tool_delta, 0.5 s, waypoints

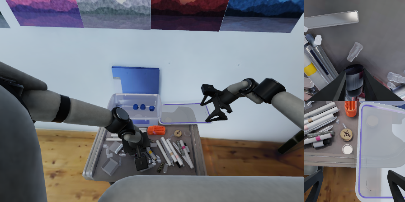R 235 486 422, -55 83 0, 0 0 100, 89. L -56 612 298, 0 100 0, -96 -1 -29, 23. Base. Camera 629, 1 71 71, 100 -1 0

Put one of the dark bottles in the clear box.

R500500500500500500500 L469474419503509465477 B500500500
